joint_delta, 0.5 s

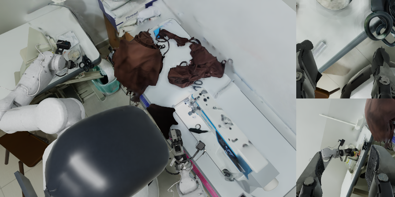R joints -31 -40 -15 -101 29 -42 -12, 339 12 182, 36 92 16, 30 5 -95, 58. L joints 142 -57 -142 -102 29 12 -53, 104 687 72, 25 37 -90, 72 -69 -8, 73. Camera 128 -78 1167, 20 28 -94, 82 -58 0

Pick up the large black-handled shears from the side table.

R500500500500500500500501 L341557593485506849433525
